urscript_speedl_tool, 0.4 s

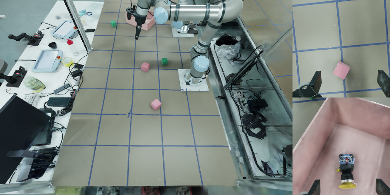R -36 919 1625, -51 86 7, 14 0 99, 87. L -53 663 910, -21 98 -1, 7 2 100, 88. Camera 1013, 2 87 49, 100 -3 0

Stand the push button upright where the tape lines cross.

speedl(in_tool([0.009, 0.003, 0.060, 0.00, 0.00, 0.00]), a=5) # right
rq_move(70) # right
speedl(in_tool([0.000, 0.000, 0.000, 0.00, 0.00, 0.00]), a=5) # left
rq_move(0) # left
